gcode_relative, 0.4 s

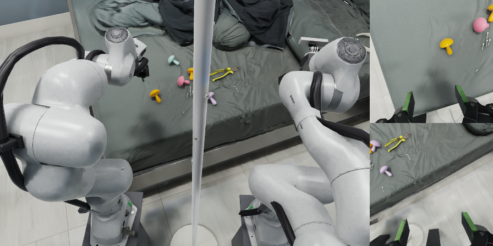R 351 -365 396, 47 0 -88, 0 -100 0, 87. L 476 249 268, 31 5 -95, 23 -97 2, 71. Camera -313 -7 1138, 55 3 -83, 4 -100 -1

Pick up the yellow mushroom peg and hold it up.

T2 G91 G1 X29.7 Y-25.5 Z-45.5 A-1.0 B3.6 C4.7 S60.0
